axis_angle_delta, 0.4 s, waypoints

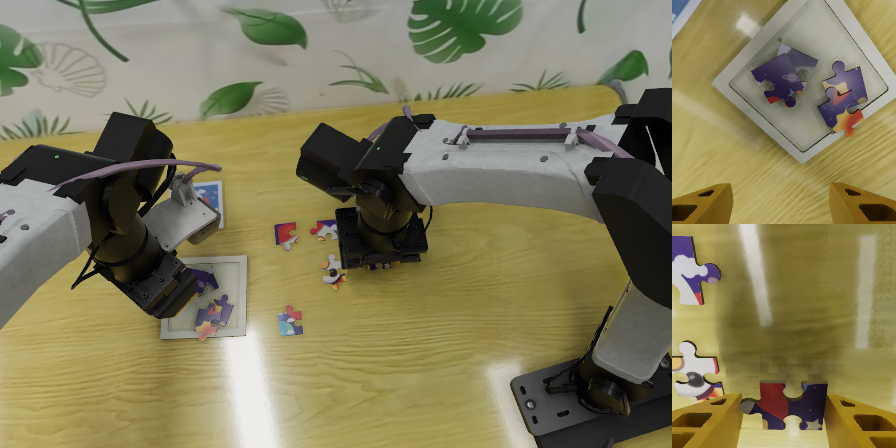R 229 -100 35, -1 3 -100, -16 -99 -3, 39. L 249 166 91, -1 0 -100, -82 -57 1, 47. Camera -14 23 753, 38 -11 -92, -28 -96 0

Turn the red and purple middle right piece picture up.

right position: -0.3 -0.6 -0.7; rotation: -0.97 -0.02 0.23 2.0; gripper: 3.6
left position: 0.0 0.0 0.0; gripper: 4.9
